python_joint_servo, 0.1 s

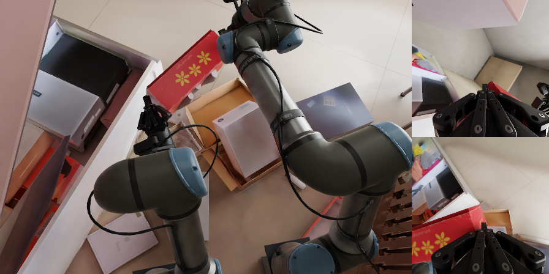R joints -78 -115 -71 -67 107 -5, 738 -132 636, 23 34 -91, 35 -90 -25, 0. L joints -87 -124 -134 90 96 -35, 564 155 635, 96 15 23, 0 -82 57, 0. Camera 52 63 1579, 35 -7 -93, -18 -98 0
right.servo_j([-1.362, -2.014, -1.238, -1.172, 1.870, -0.081])
right.gripper.move(0.000)
left.servo_j([-1.513, -2.164, -2.343, 1.563, 1.667, -0.612])
left.gripper.move(0.000)

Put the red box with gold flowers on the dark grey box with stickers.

right.servo_j([-1.372, -1.996, -1.269, -1.160, 1.878, -0.080])
left.servo_j([-1.532, -2.174, -2.340, 1.567, 1.658, -0.605])
